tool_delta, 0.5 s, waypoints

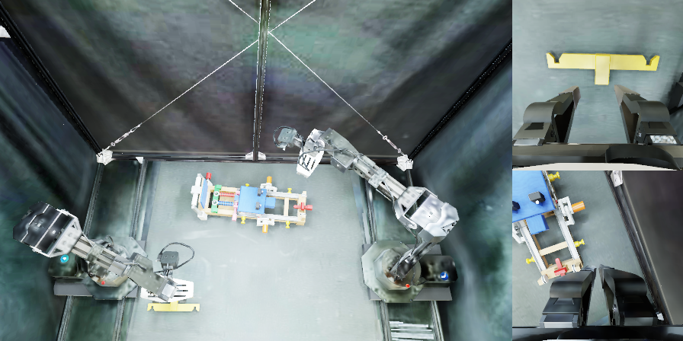R 185 1018 522, -15 98 16, 41 -9 91, 2. L -226 1180 122, 1 100 0, -100 1 -1, 43. Camera 1236, 3 90 44, 100 -3 0

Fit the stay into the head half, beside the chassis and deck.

R499501505501498498499 L500506512498500500501
